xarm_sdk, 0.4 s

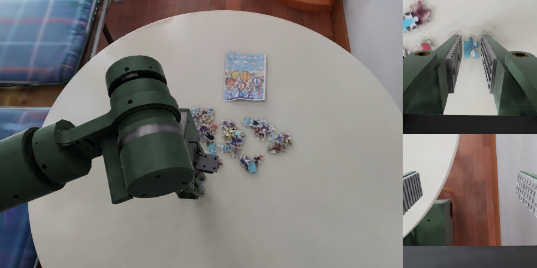R 321 -433 131, 32 1 -95, -2 -100 -2, 85. L 437 12 21, 0 -10 -99, -100 0 0, 20. Camera 279 -48 604, 41 10 -91, 12 -99 -6
right.set_servo_cartesian([321.5, -432.7, 130.9, -178.8, -18.4, -1.5])
right.set_gripper_position(850)
left.set_servo_cartesian([437.0, 12.3, 20.7, -179.9, -5.9, -89.8])
left.set_gripper_position(196)

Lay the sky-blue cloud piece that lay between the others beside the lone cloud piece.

left.set_servo_cartesian([437.2, 12.2, 26.4, -180.0, -6.0, -89.8])
left.set_gripper_position(229)
